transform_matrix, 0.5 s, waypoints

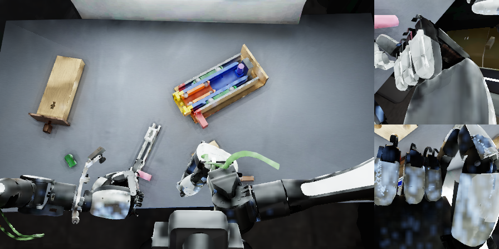R 238 35 129, -1 86 -52, -75 34 57, 0, tips 38 84 65, 40 60 70, 25 72 4, 39 72 -9, 55 69 -26. L 258 180 36, 21 -8 -98, -41 -91 -1, 19, tips 31 -92 68, 31 -49 68, 17 -69 6, 32 -69 -7, 46 -70 -20. Camera 155 8 867, 29 2 -96, 0 -100 -2
right matrix: -0.665 -0.747 -0.011 0.238 -0.392 0.337 0.856 0.035 -0.636 0.574 -0.517 0.129; gripper: 0.000; thumb: 0.038 0.084 0.065; index: 0.040 0.060 0.070; middle: 0.025 0.072 0.004; ring: 0.039 0.072 -0.009; little: 0.055 0.069 -0.026
left matrix: 0.890 -0.406 0.206 0.258 -0.397 -0.914 -0.082 0.180 0.222 -0.009 -0.975 0.036; gripper: 0.019; thumb: 0.031 -0.092 0.068; index: 0.031 -0.049 0.068; middle: 0.017 -0.069 0.006; ring: 0.032 -0.069 -0.007; little: 0.046 -0.070 -0.020

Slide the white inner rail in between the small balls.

right matrix: -0.662 -0.749 -0.018 0.238 -0.393 0.327 0.860 0.036 -0.638 0.577 -0.510 0.131; thumb: 0.039 0.084 0.065
left matrix: 0.904 -0.407 0.129 0.263 -0.408 -0.913 -0.017 0.178 0.125 -0.037 -0.991 0.077; gripper: 0.030; thumb: 0.030 -0.093 0.068; index: 0.031 -0.048 0.068
